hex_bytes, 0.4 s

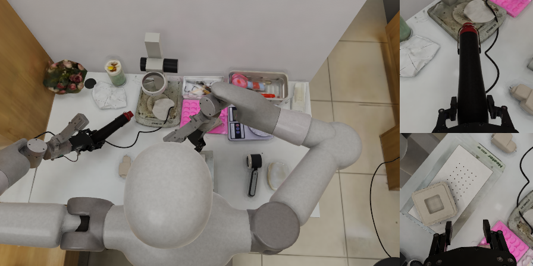R -22 1043 336, -32 92 -21, -64 -5 76, 49. L -376 1156 399, 53 71 47, 67 0 -74, 48. Camera 1261, 1 94 34, 100 -1 0

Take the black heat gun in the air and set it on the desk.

87B79981D8A273E6BC56162D6DF7F790A7E36DFF06
